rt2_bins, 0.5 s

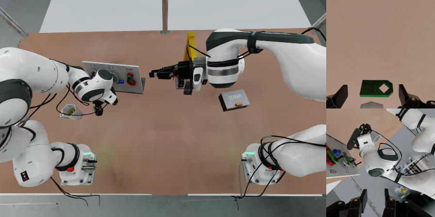R 324 67 378, 6 97 -24, -73 20 65, 34. L 294 469 22, -19 47 -86, -93 -38 -1, 87. Camera -53 19 935, 36 1 -93, -1 -100 -1

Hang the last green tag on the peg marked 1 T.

0 128 128 128 128 128 128 156 127 129 125 128 128 128 5
